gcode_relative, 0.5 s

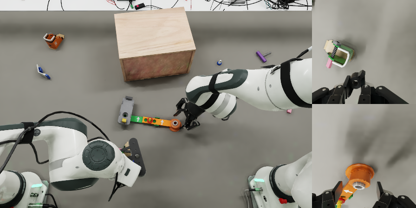R 276 -135 44, -19 49 -85, -94 -34 2, 66. L 52 112 165, 4 -1 -100, -96 -28 -4, 23. Camera -60 -3 1028, 40 -3 -92, -3 -100 2

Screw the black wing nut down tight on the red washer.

T1 G91 G1 X-1.5 Y3.7 Z-15.5 A0.0 B0.0 C0.0 S66.2
T2 G91 G1 X56.5 Y-43.2 Z-12.1 A0.1 B0.0 C10.9 S0.1
